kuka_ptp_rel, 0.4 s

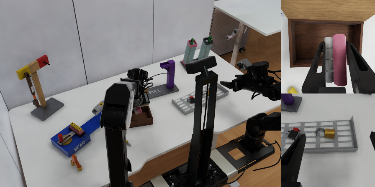R joints 1 40 -20 1 2 0, 196 -321 146, 92 3 -39, 3 -100 0, 89. L joints -40 98 -68 24 7 -25, 302 101 93, 47 -27 -84, -27 -95 15, 30. Camera -504 504 922, 68 -36 -65, -48 -88 -1

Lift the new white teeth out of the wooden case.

R: PTP_REL {A1 5.07, A2 6.71, A3 -1.83, A4 -8.12, A5 -1.25, A6 -7.41}
R: GRIP(87.9)
L: PTP_REL {A1 -0.33, A2 3.60, A3 -10.73, A4 13.31, A5 -4.78, A6 -9.64}
L: GRIP(16.9)
